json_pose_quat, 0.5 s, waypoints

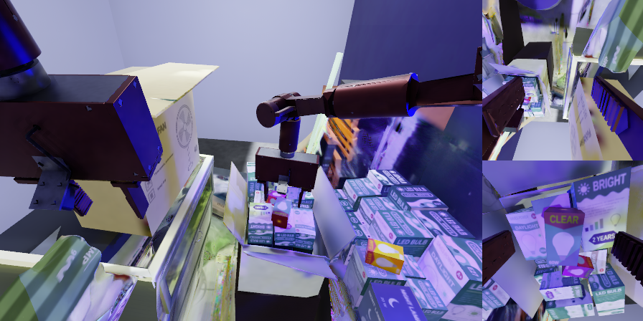R 670 -127 332, 6 -2 -100, 31 95 0, 91. L 355 161 589, 26 -2 -97, 7 100 0, 68. Base. Camera 135 -1 781, 86 0 -51, 0 -100 0
{"right": {"position": [0.670, -0.127, 0.332], "rotation": [0.033, 0.159, 0.987, -0.007], "gripper": 0.091}, "left": {"position": [0.355, 0.161, 0.589], "rotation": [0.130, 0.034, 0.991, -0.005], "gripper": 0.068}, "base": [0.000, 0.000, 0.000]}

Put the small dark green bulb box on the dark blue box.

{"right": {"position": [0.676, -0.127, 0.327], "rotation": [0.036, 0.170, 0.985, -0.009], "gripper": 0.086}, "left": {"position": [0.355, 0.160, 0.589]}, "base": [0.000, 0.000, 0.003]}
